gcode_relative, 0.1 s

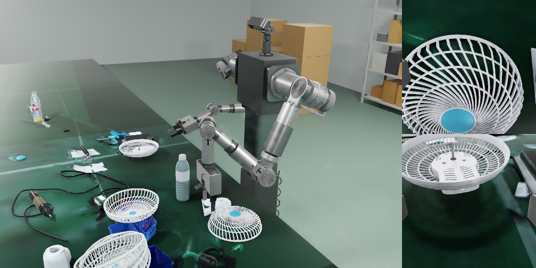R 373 -419 116, 93 0 -37, -1 -100 -1, 80. L 453 421 122, -2 -1 -100, 1 -100 1, 80. Camera 934 1681 901, -32 -88 -34, -94 34 0

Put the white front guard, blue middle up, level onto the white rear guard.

T1 G91 G1 X-0.8 Y-0.8 Z0.7
T2 G91 G1 X1.1 Y4.0 Z-3.6 A0.1 B0.1 C1.5 S80.0
